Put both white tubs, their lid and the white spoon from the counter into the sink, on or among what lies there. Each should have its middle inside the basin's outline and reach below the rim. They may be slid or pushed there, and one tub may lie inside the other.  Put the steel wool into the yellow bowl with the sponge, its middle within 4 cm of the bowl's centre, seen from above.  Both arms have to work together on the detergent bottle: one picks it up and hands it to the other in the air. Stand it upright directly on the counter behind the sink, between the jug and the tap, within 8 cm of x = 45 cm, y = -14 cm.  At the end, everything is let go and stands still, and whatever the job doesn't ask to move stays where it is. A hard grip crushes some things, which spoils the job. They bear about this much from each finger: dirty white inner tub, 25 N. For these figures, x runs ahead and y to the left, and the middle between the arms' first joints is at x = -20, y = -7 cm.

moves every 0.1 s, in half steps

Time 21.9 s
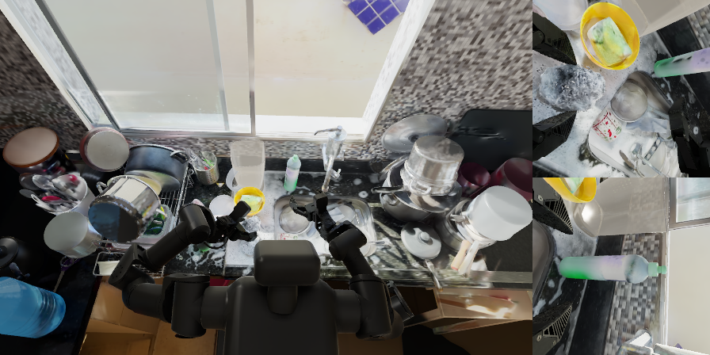C558 R550792415470534589595499532095e609769282 L496802376545580539564501423070e406750307

L498498571503492494490e507492528
L498496571504490496490e507492528
L494498570503490497490
L498498574504492496490
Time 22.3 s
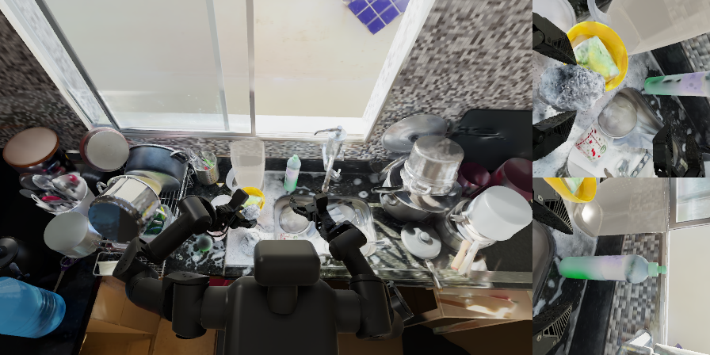C558 R550792415470534589595499532095e609769282 L495802391545578544569501428070e408749312

L498498571504492496490
L499502567504492496490
L500504569504492496490
L500504548503494497490
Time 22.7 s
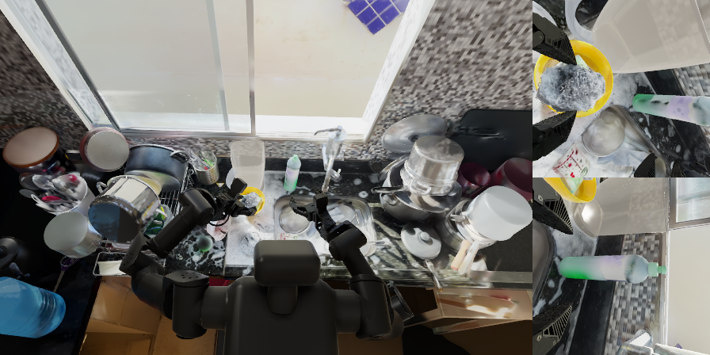C558 R550792415470534589595499532095e609769282 L495802404545575549573501432070e412750316

L500518527
L502536518500498497490
L502528507499498499521
L501514499499500499521
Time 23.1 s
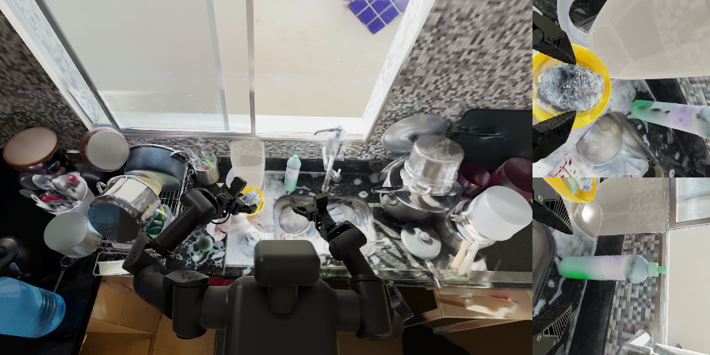C558 R550792415470534589595499532095e609769282 L495806408545574550574501433077e413751317

L501504496500500500516
L498504496499500501507
L500504497
hold
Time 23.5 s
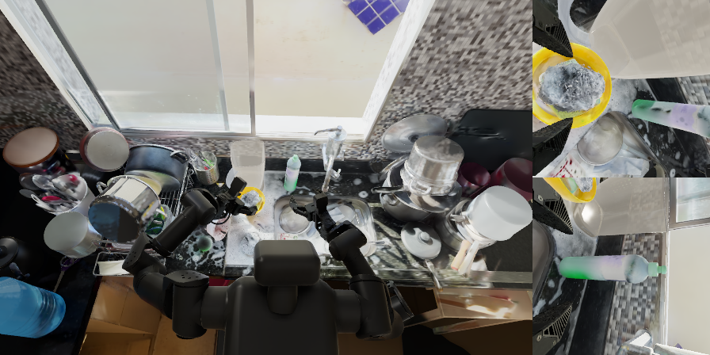C558 R550792415470534589595499532095e609769282 L495806408545574550574501433089e413751317

hold
hold
L497478495
L492456491
L482436490
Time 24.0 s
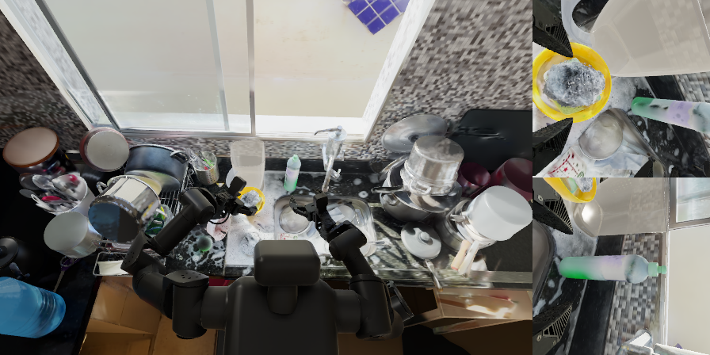C558 R550792415470534589595499532095e609769282 L494802405545575549574500432089e412749317

L472434483
L465436474
L460440464
L473464479
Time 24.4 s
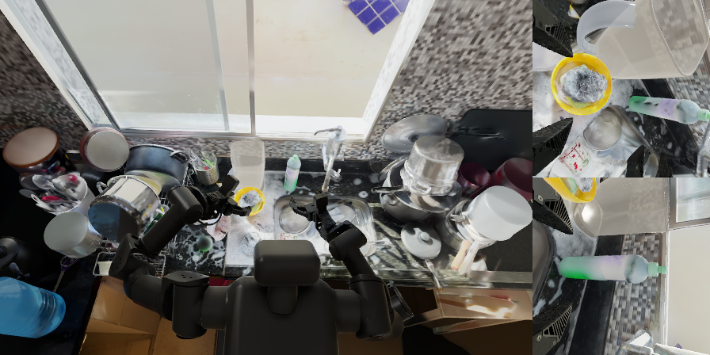C558 R550792415470534589595499532095e609769282 L488790400545574549574500432089e406745314

L489488498
hold
hold
hold
R525500484500502500500 L490500491505500510460
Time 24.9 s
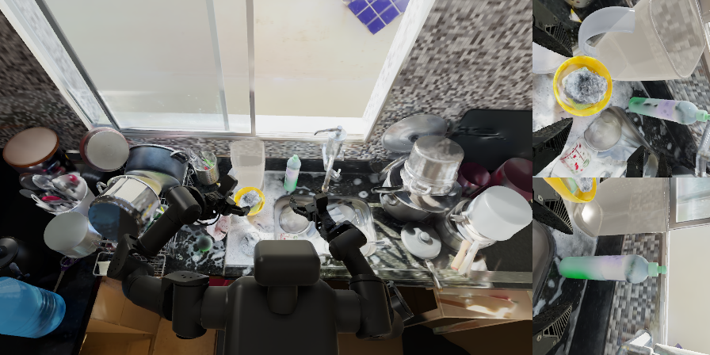C558 R551792415470533589595499532095e610769281 L487789399544575550574502433087e405745313

R551500467 L480500480511500518460
R566504459499504499500 L480498474511502521460
R542506474 L488500481506502514470
R540506474500504500500 L489498485508500512484e487480499
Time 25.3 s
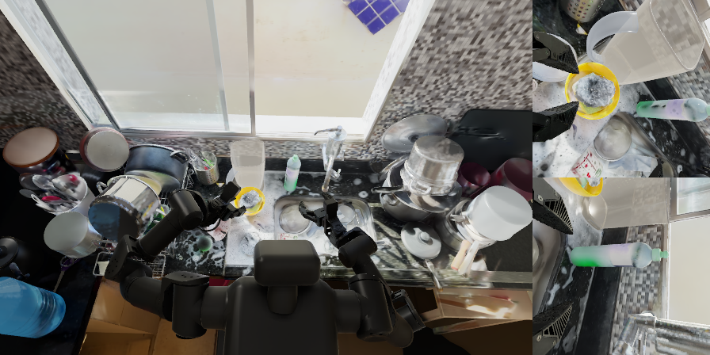C558 R560792409472533590595499530095e615766273 L483789396535576555573515433043e404744312

R550502465501504501500 L482500478510500519492e484476499
R563508457497506500500 L480500474511502523500
R541508472 L489498485506502514500
R540504474 L491500484506502514500
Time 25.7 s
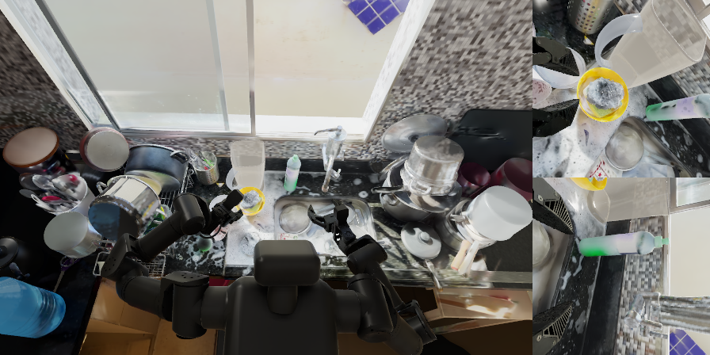C558 R570792403474534591596500527095e619762265 L480789392525576560570529435038e402741312

R552500466500504500500 L480500480510500519500e489480501
R564506458500506497500e514474443 L484500473511502521500e487476502
R538508470 L488498487508502512500
R541506472499504499500 L492500482506504514500
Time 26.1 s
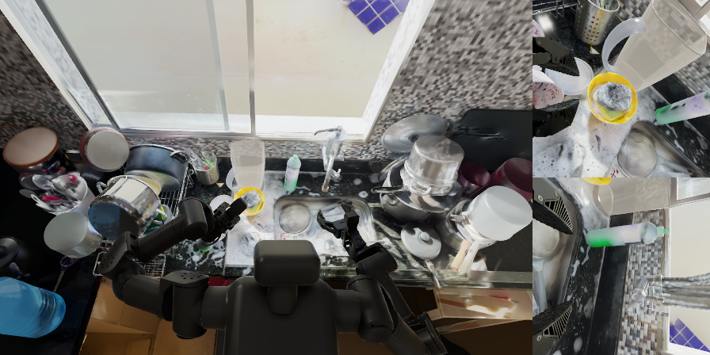C558 R580792397477533591597499525095e622757256 L476789388516574565565542437038e401738312

R552500466500504500500 L482498481510502519500
R564506458499506501500 L486500474511502521500e498488509
R539508471 L492500485508500512500e493478510
R539508471 L489502482506502514500
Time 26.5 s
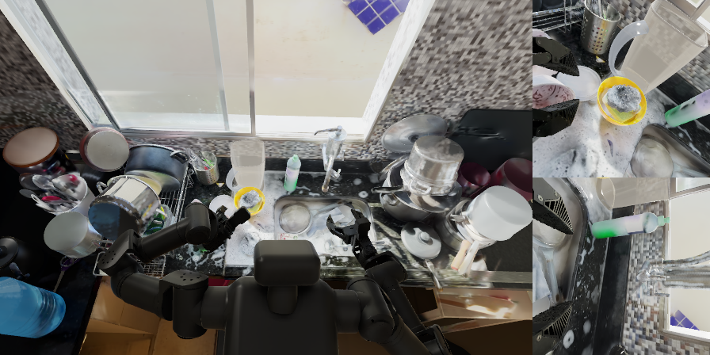C558 R589792390479533592598500522095e623752248 L473789384507571570559554440038e401737313

R552500466500502500500 L480498480510502519500
R567506458499506499500 L483500474510502522500
R542508471 L492500485505502512500
R538510472499504499500 L495504485503502511500e496480513
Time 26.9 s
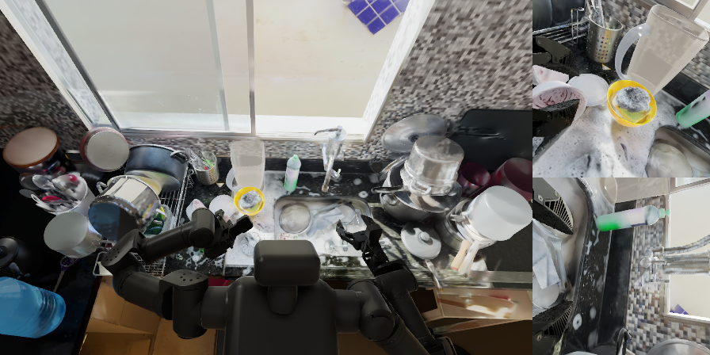C558 R599792384481533592598500520095e624747242 L470789381499567574552564443038e402738314

R542504474500504500500 L486498485508500515500e497474516
R547506472 L486500482508502515500
R538504475497504500500 L491500486506502511500
R531504480 L492502488505500510500
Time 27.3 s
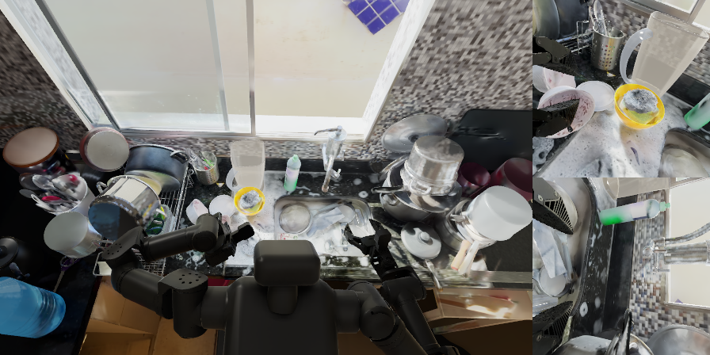C558 R607792380483534593598500518095e623744237 L467788378493563578545571447038e401734317

R518502486 L497502492502500507500e494456524
R508502494e490504491 L491498492505500510500e491428535
R503502497e491506495 L487492494508502512500
L483492492508502515500e513380560
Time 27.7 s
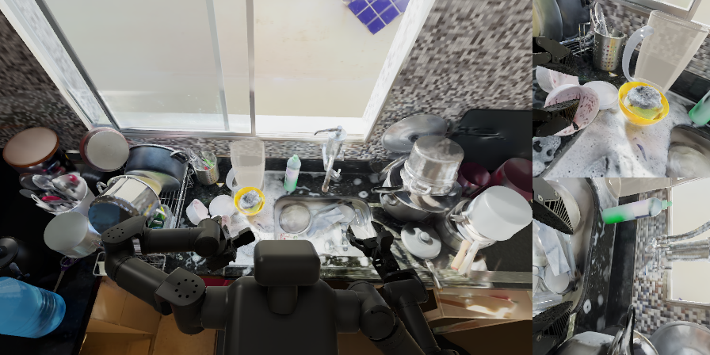C558 R608793378483535592598500518095e622744236 L466789375491561579541574447038e403720325

L485492492508498515500e556330593
L477490493508498518500e645264635
L449486500513496525500e711254627
L427478513516494527500e692300586
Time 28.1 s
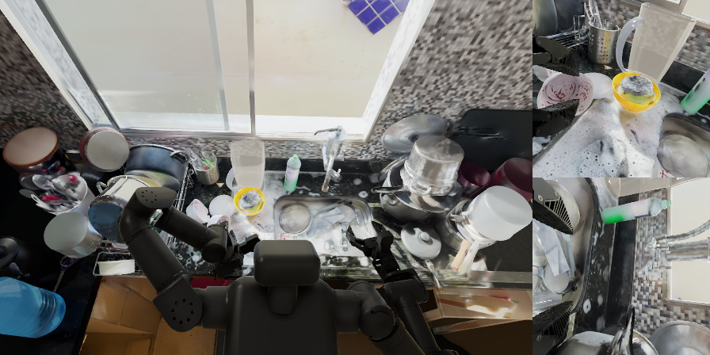C558 R608792378483534592598500518095e622744236 L471791371491560579539575447038e420695343

L422472521514494523500e627370538
L449476521509498516500e546446503
L486492506
hold
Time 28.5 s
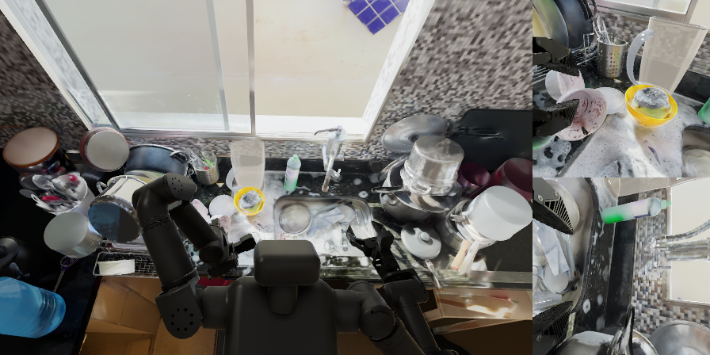C558 R608792378483534592598500518095e622744236 L463788373485555582533581452038e434681348

hold
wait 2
L495516517500502500500
L492532536500506500500
L488534540
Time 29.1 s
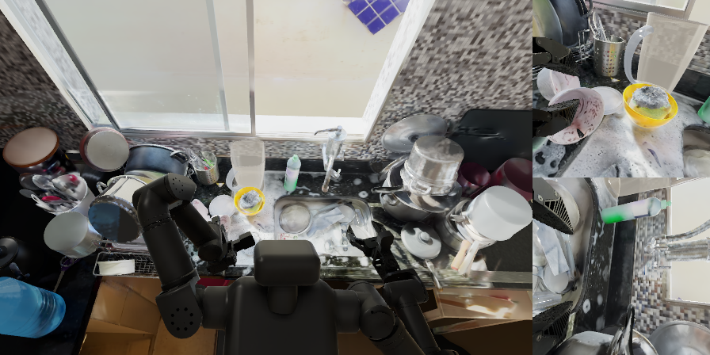C558 R608792378483534592598500518095e622744236 L463792378487555583532581451038e434682348

L488528535e480522498
L492526533e477524498
L496524534
L498514520501500499467
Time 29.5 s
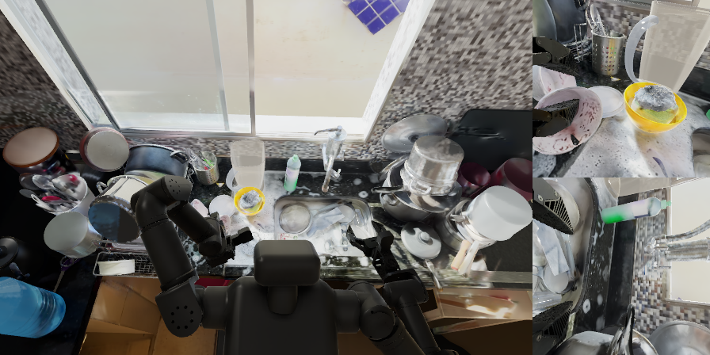C558 R608792378483534592598500518095e622744236 L461796384487555583532581451034e431686348

L499504507501502499467
L500502500499500499476
L499502499497500500493
hold
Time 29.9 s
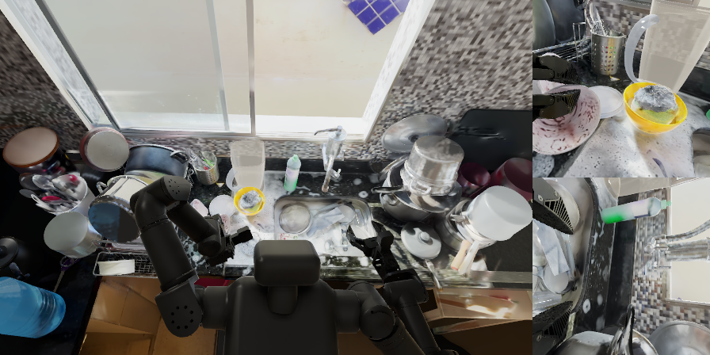C558 R608792378483534592598500518095e622744236 L461797385487555582532581451006e431685347

hold
hold
L501472496
L501442493
L502412491e468434458
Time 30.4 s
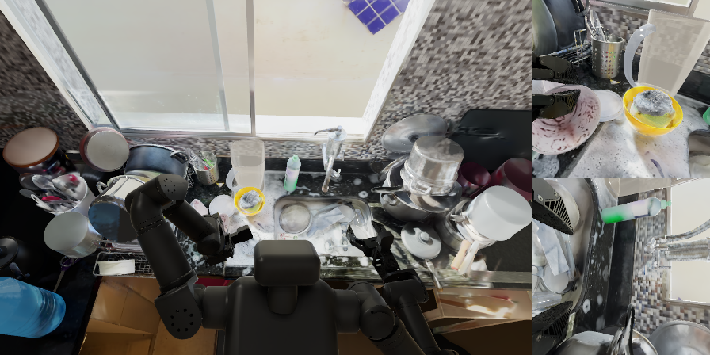C558 R608792378483534592598500518095e622744236 L461790383487556582531580450006e429680345

L504396487e461426444
L510430495
L507472504
hold
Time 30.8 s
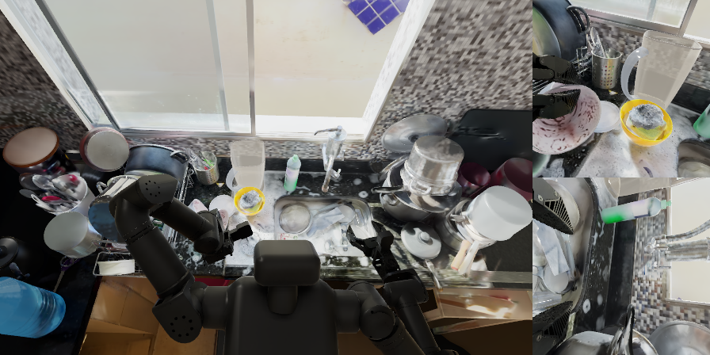C558 R608792378483534592598500518095e622744236 L462779382487555582532581450006e425671338

hold
hold
L531504498495502490500
L561508498488504481500
L565506502489506479500
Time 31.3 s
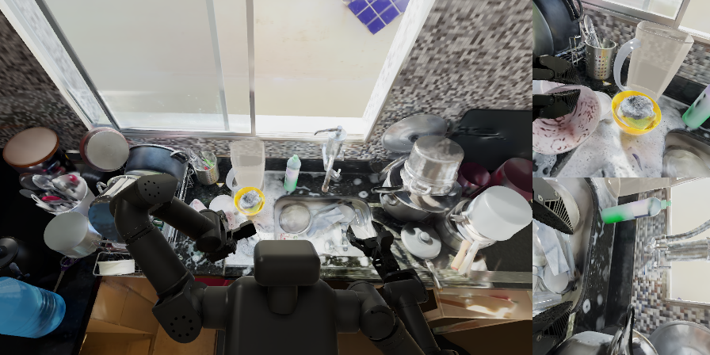C558 R608792378483534592598500518095e622744236 L469781381494561579537575445006e425671338

L564502509490506481500
L568506508487504478500
L563502508489504479500
L563506511489504479500
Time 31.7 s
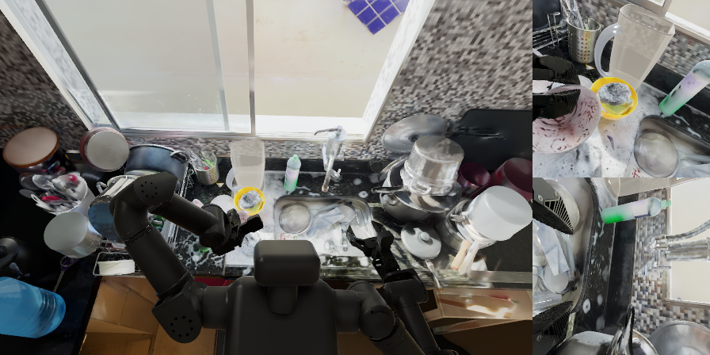C558 R608792378483534592598500518095e622744236 L482782381507568573544563437006e425671338

L569510513487506478500e492520506
L563510513488504481500e491524508
L563512513488504481500
L570514514487506478500
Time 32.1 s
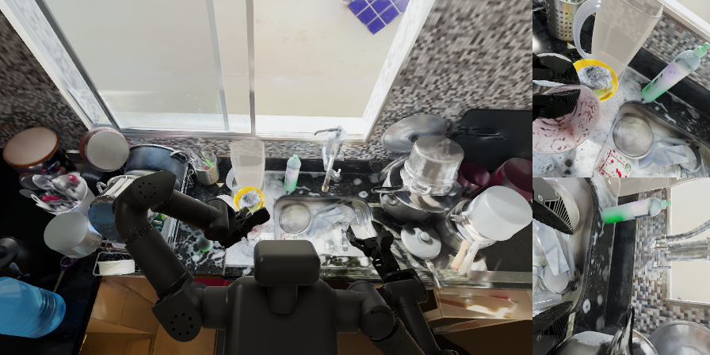C558 R608792378483534592598500518095e622744236 L496785383520573565550549429006e424674340

L563512516489504479500
L560512516488504481500
L568514517486506480500
L565514520488504481500
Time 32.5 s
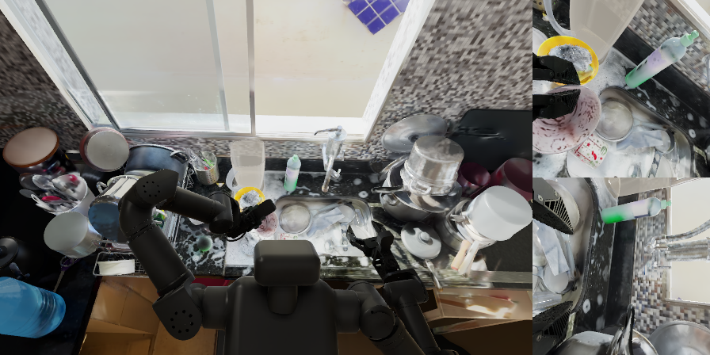C558 R608792378483534592598500518095e622744236 L509787386533576556553535423006e426679343

L564516522488504481500e505540518
L568518520487506478500e505546518
L562518521487504478500
L562518521488504481500
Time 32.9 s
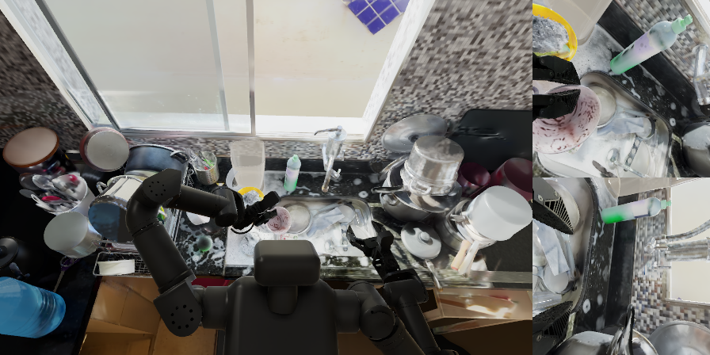C558 R608792378483534592598500518095e622744236 L522791390547575548554519418006e428686346

L569516522486504480500
L566516522486504480500
L563522519488504481500e519552517
L565528515489504482500e522558517
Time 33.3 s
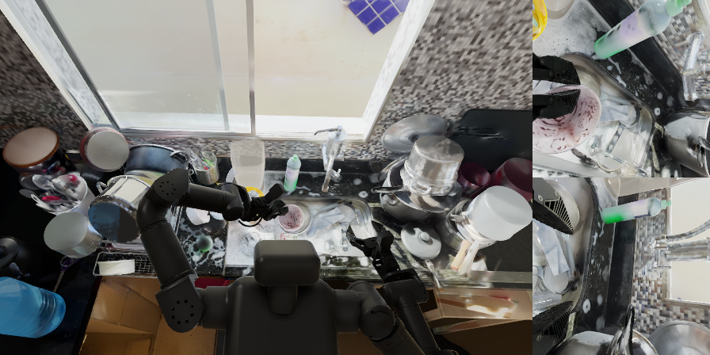C558 R608792378483534592598500518095e622744236 L536794393559571539552504415006e432694350

L569530510488504481500
L541518505492502488500
L535528499494502492500
L548538494492502491500
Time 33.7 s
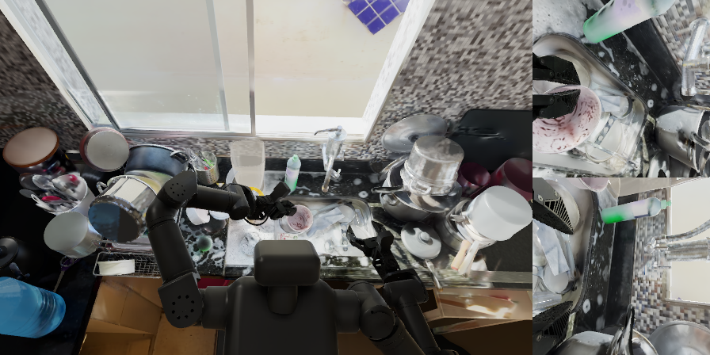C558 R608792378483534592598500518095e622744236 L546800394566568533550494413006e437702352

L555550490492502491500
L549554482494502492500
L541558475e526566501
L537560471e524568497
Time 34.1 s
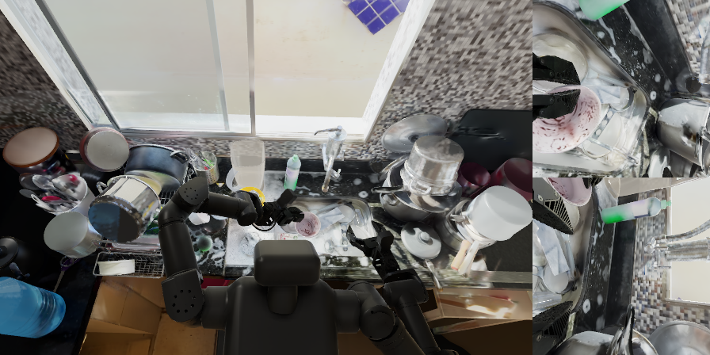C558 R608792378483534592598500518095e622744236 L555810390569566530548490413006e444713354

L535562470
L534564468
L531564469
L521570473
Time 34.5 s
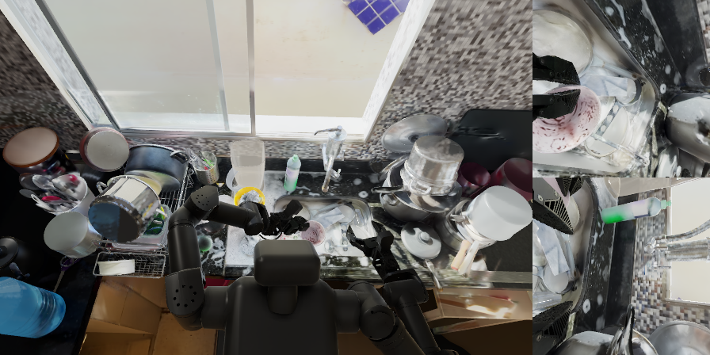C558 R608792378483534592598500518095e622744236 L561822385569566530548489413006e450724353

L515574481e516572479
L511570485e510570477
L507560490
L504554496
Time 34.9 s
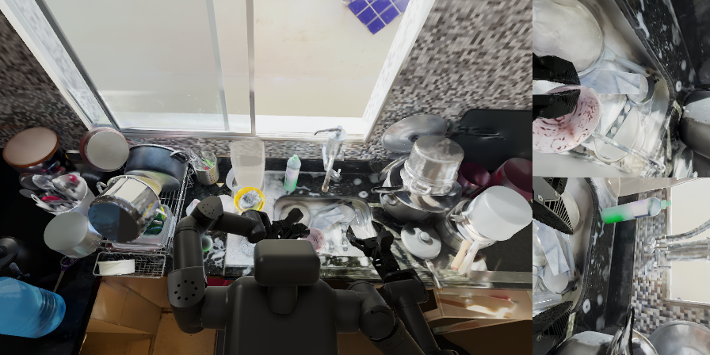C558 R608792378483534592598500518095e622744236 L563835383569566530548489413006e453735349

L501532499500500497520
L496520496500500500519
L497506497500500500515
L499500501500500500506
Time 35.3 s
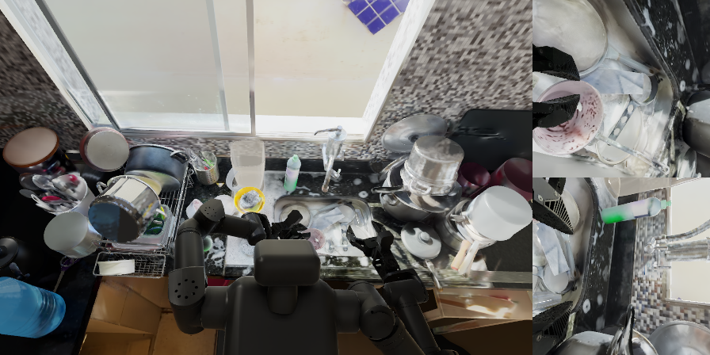C558 R608792378483534592598500518095e622744236 L563838382570565530548489413024e454738348

hold
hold
hold
hold
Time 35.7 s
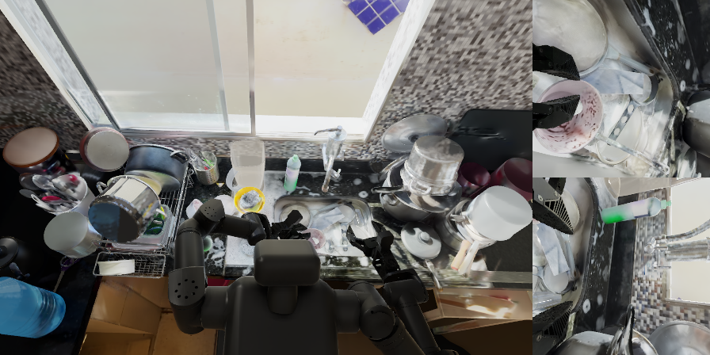C558 R608792378483534592598500518095e622744236 L563838382570565530548489413024e453737348

L480482493
L461462484
L457444483e429470501
L459432482e429466498
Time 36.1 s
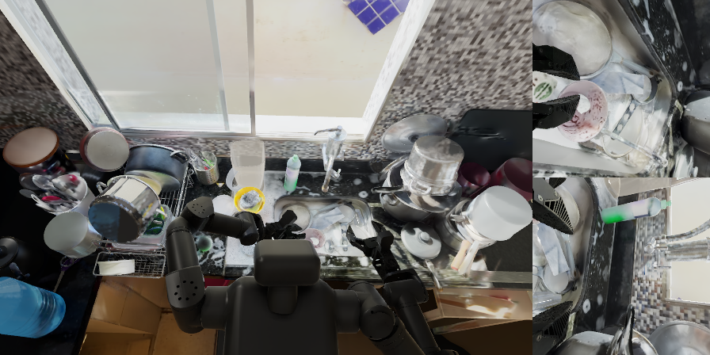C558 R608792378483534592598500518095e622744236 L555831379569566529548489413024e444733349

L472412489
L483402492
L488394495
L487394496
